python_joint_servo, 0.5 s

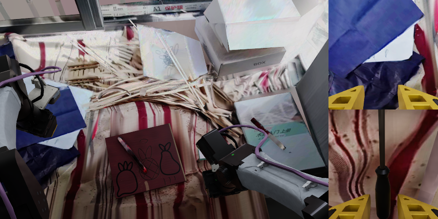R joints 29 88 39 -38 2 23, 207 -125 16, 8 0 -100, 9 -100 0, 24. L joints 16 110 89 -62 2 39, 377 333 117, 14 0 -99, -38 -92 -5, 31. Camera -4 42 864, 48 -4 -88, -8 -100 0
right.servo_j([0.499, 1.529, 0.684, -0.660, 0.035, 0.401])
right.gripper.move(0.024)
left.servo_j([0.282, 1.914, 1.560, -1.085, 0.038, 0.676])
left.gripper.move(0.031)

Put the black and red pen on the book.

right.servo_j([0.602, 1.558, 0.949, -0.889, 0.035, 0.426])
right.gripper.move(0.032)
